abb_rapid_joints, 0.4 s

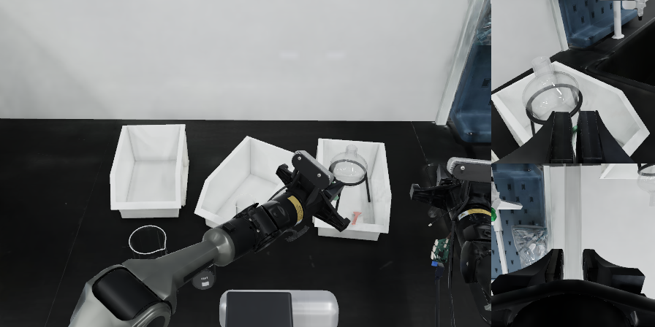R joints -8 88 -50 -1 -23 2, 456 -348 253, 99 -10 -14, 10 99 -1, 17. L joints -41 132 -106 26 -8 -17, 497 -152 185, 70 -68 -22, -71 -67 -19, 2. Camera -193 -2 843, 75 1 -66, 2 -100 0
T_ROB_R: MoveAbsJ [-7.8,87.9,-50.3,-1.0,-23.1,1.7], vmax, fine, tool0;
T_ROB_R: g_MoveTo 17.2;
T_ROB_L: MoveAbsJ [-41.4,131.8,-106.4,26.4,-7.6,-16.8], vmax, fine, tool0;
T_ROB_L: g_MoveTo 1.7;

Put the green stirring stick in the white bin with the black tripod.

T_ROB_R: g_MoveTo 0.0;
T_ROB_L: MoveAbsJ [-41.3,140.6,-115.0,30.9,-9.9,-21.0], vmax, fine, tool0;
T_ROB_L: g_MoveTo 0.2;
